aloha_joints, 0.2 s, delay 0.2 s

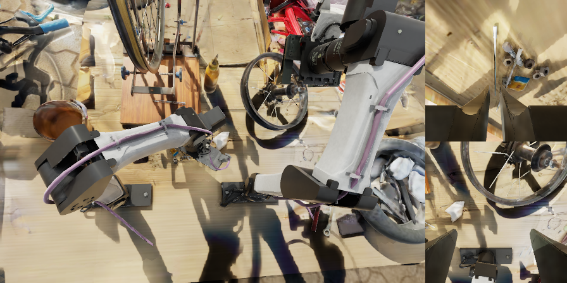R joints -12 87 114 -90 -5 -9, 275 -277 287, 48 0 -88, -2 -100 -1, 87. L joints -57 95 62 -54 6 67, 163 5 21, -7 -9 -99, -82 57 0, 11. Camera -6 0 712, 26 -13 -96, -3 -99 12
[-0.997, 1.664, 1.075, -0.943, 0.106, 1.176, 0.13, -0.203, 1.518, 1.998, -1.564, -0.095, -0.161, 1.00]

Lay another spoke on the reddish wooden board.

[-1.001, 1.657, 1.072, -0.942, 0.120, 1.175, 0.12, -0.203, 1.518, 1.998, -1.564, -0.095, -0.161, 1.00]
